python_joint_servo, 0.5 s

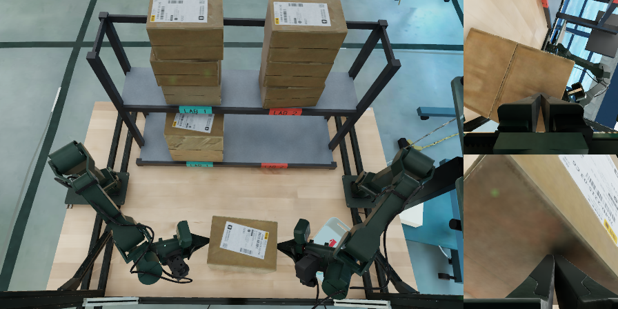R joints 55 98 66 -26 55 -2, -222 -118 175, 25 84 -48, 67 21 72, 0. L joints -50 98 52 9 -62 40, -207 99 170, 26 -92 -29, 34 -19 92, 0. Camera -331 45 1028, 43 -2 -90, 0 -100 3
right.servo_j([0.958, 1.717, 1.161, -0.457, 0.965, -0.035])
right.gripper.move(0.000)
left.servo_j([-0.868, 1.715, 0.916, 0.151, -1.077, 0.697])
left.gripper.move(0.000)

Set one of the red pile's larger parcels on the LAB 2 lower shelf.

right.servo_j([0.929, 1.508, 1.113, -0.601, 1.008, -0.027])
left.servo_j([-0.733, 1.612, 1.002, 0.012, -1.043, 0.753])
